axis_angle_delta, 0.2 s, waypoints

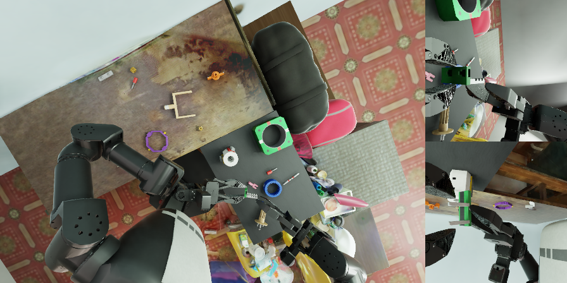R 313 -150 176, -14 96 -26, -3 26 97, 48. L 296 -96 153, 54 -80 -28, -80 -59 13, 28. Camera 416 173 819, -8 -7 -99, 66 -75 0

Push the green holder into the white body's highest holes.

right position: 0.1 -0.6 0.1; rotation: -0.51 -0.51 -0.69 0.3; gripper: 4.8
left position: 0.0 0.0 0.0; rotation: 0.70 0.67 0.25 0.1; gripper: 0.0
